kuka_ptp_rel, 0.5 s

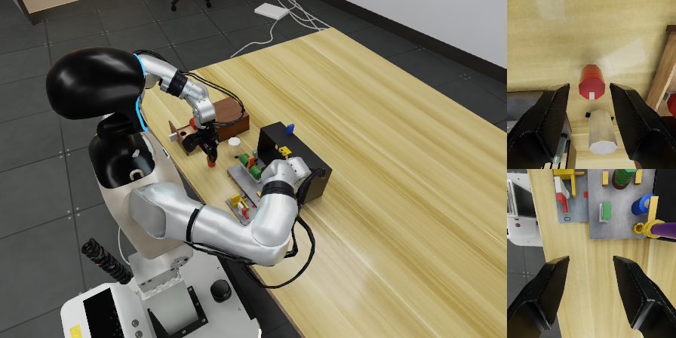R joints -72 -63 71 -15 28 48 64, 267 -114 122, -2 27 -96, 100 3 -1, 43. L joints -71 72 -95 -8 30 -41 -49, 217 175 52, -1 -1 -100, 1 100 -1, 37. Camera -16 -480 790, 33 56 -76, 86 -51 0

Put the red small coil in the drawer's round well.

R: GRIP(43.3)
L: PTP_REL {A1 2.05, A2 -2.11, A3 -0.51, A4 1.96, A5 2.56, A6 1.15, A7 2.01}
L: GRIP(31.5)
